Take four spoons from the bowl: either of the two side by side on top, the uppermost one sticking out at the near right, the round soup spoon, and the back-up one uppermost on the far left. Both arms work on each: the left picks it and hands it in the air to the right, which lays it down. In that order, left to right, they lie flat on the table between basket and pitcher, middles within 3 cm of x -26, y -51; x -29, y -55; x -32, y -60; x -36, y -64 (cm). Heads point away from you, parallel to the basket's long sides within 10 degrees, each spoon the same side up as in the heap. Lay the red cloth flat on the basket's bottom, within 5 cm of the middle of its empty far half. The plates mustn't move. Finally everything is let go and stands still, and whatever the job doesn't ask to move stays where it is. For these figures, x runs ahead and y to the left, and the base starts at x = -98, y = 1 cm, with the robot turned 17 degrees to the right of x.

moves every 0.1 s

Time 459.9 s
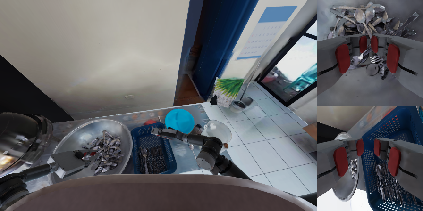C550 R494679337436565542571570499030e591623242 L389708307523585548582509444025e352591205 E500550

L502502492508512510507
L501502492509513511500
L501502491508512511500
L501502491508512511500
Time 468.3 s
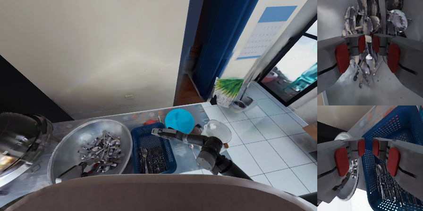C550 R494679336436565541571571499026e591623242 L391718297518571567502568427027e384602186 E500550

L502497500495502501505
L502499500
hold
L500500500500500500508
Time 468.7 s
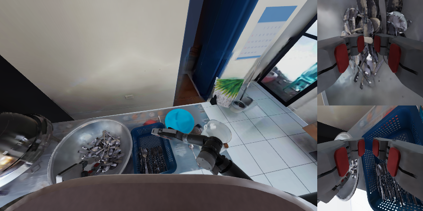C550 R494679336436565541571571499028e591623242 L391717297519573565501566425029e380600186 E500550

R499499500500500500505
hold
hold
L500499500500500500505
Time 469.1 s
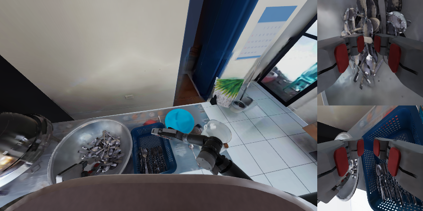C550 R494679337436565542571571499029e591623242 L391718297519573565501566425028e380600186 E500550

hold
hold
hold
R500500500500500500506
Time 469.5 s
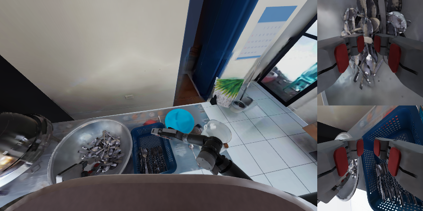C550 R494679337436565542571571499030e591623242 L391718297519573565501566425027e380600186 E500550

hold
hold
L500500500500500500505
hold
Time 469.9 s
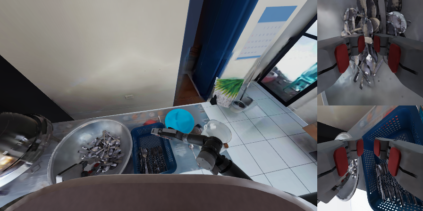C550 R494679337436565542571571499029e591623242 L391718297519573565501566425023e380600186 E500550

hold
L500499499500500500506
R500500500500500500506
hold
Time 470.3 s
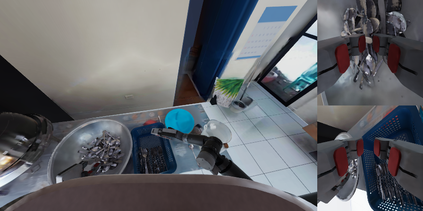C550 R494679337436565542571571499030e591623242 L391718297519573565501566425024e380600186 E500550

hold
L499500500500500500507
hold
hold
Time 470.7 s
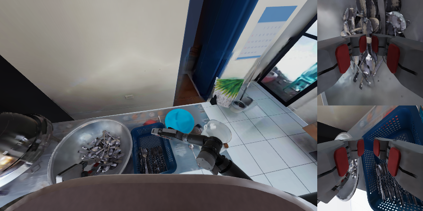C550 R494679337436565542571571499028e591623242 L391718296519573565501566425021e380600186 E500550

L500499500500500500506
R500499500500500500506
hold
hold
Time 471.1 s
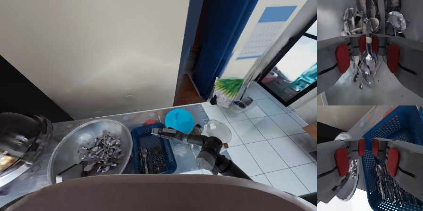C550 R494679337436565542571571499027e591623242 L391718296519573565501566425025e379600186 E500550

L500500500500500500506
hold
hold
L500499500500500500505
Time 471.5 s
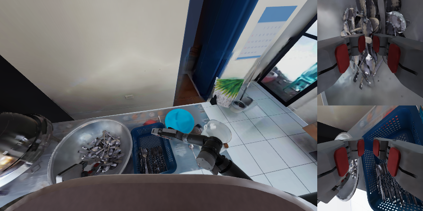C550 R494679337436565542571571499029e591623242 L391718296519573565501566425027e380600186 E500550

L500499500500499500505
hold
hold
R500500500500500500505 L500500500500500500507
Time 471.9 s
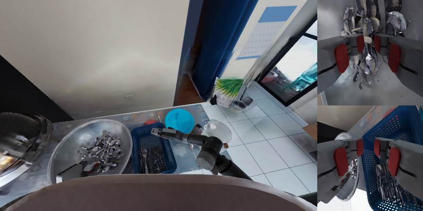C550 R494679337436565542571571499030e591623242 L391718297519573565501566425029e380600186 E500550

hold
hold
hold
R500499500500500500505 L500500499500500500506
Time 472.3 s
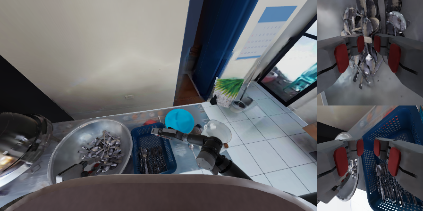C550 R494679337436565542571571499029e591623242 L391718297519573565502566425029e380600186 E500550

hold
hold
R500500500500500500505 L500499500500500500505
hold
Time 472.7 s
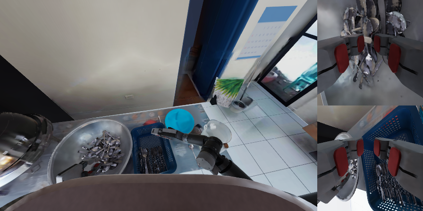C550 R494679337436565542571571499030e591623242 L391718296519573565502566425029e380600186 E500550

hold
hold
L500500500500500500507
hold
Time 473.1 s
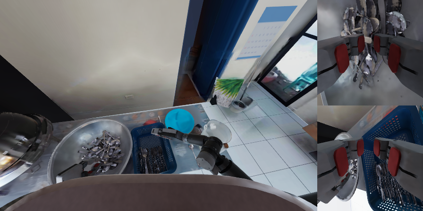C550 R494679337436565542571571499027e591623242 L391718296519573565502566425024e380600186 E500550

hold
L500499500500500500505
L500500500500500500505
L500500500
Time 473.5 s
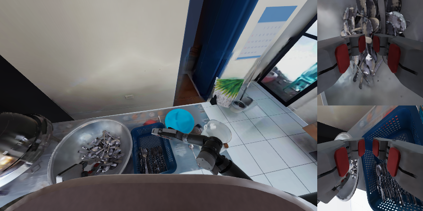C550 R494679337436565542571571499024e591623242 L391718296519573565502566425024e380600186 E500550

hold
L500499500500500500507
hold
hold
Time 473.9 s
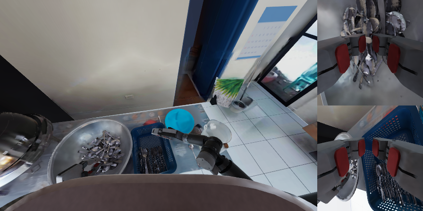C550 R494679337436565542571571499027e591623242 L391718296519573565502566425022e380600186 E500550

R500499500500500500505
L500499500500500500505
L499500500
L500500500
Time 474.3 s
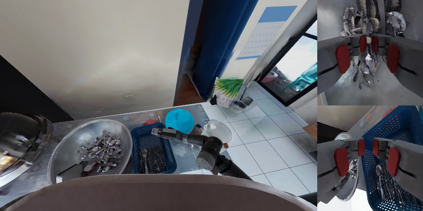C550 R494679337436565542571571499028e591623242 L391718296519573565502566425024e380600186 E500550

R499500500500500500505 L500499500500500500506
R499500500
R500499500
hold
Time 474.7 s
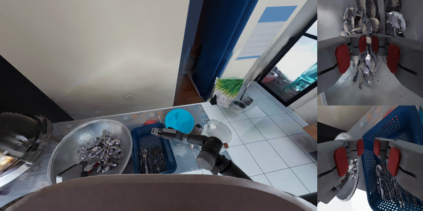C550 R494679337436565542571570499030e591623242 L391718296519574565501566425025e380600186 E500550

L500499500500500500508
hold
hold
R500499500500500500505
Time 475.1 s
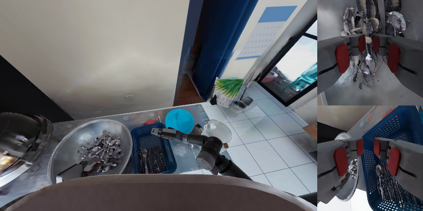C550 R494679337436565542571570499030e591623242 L391718296519573565501566425027e380600186 E500550

L500500500500500500506
hold
hold
L500500499500500500505
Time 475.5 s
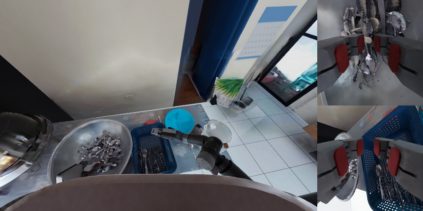C550 R494679337436565542571570499027e591623242 L391718296519573565501566425028e380600186 E500550

hold
hold
hold
L500499500500500500507
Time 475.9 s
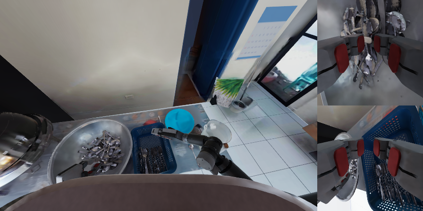C550 R494679337436565542571570499026e591623242 L391718296519573565501566425029e380600186 E500550

hold
R500500500500500500505
hold
L500500500500500500505
